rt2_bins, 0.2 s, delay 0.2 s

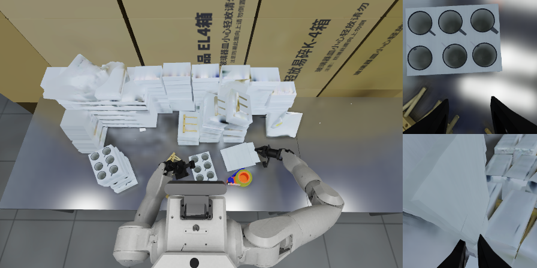R 549 -378 101, 36 81 -46, 18 42 89, 12. L 378 85 180, 12 -45 -89, -97 -24 -1, 45. Camera 31 -24 1501, 41 1 -91, 1 -100 -1

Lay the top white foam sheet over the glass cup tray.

0 128 129 130 128 128 128 255 128 128 128 128 128 128 126
